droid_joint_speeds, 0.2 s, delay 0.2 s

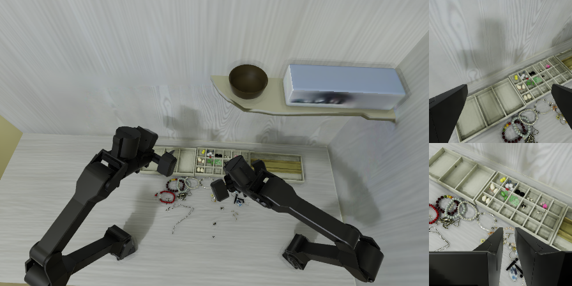R joints 7 71 61 -42 14 19, 228 -64 197, 54 34 -77, 51 -86 -2, 12. L joints 32 60 69 -47 0 1, 274 168 296, 70 -36 -61, -47 -88 -1, 86. Camera -91 -5 986, 49 0 -87, 4 -100 2

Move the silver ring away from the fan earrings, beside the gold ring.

[0.12, 0.54, -0.22, 0.14, 0.14, 0.76, 0.87, 0.26, -0.07, -0.02, -0.05, 0.01, 0.02, 0.00]
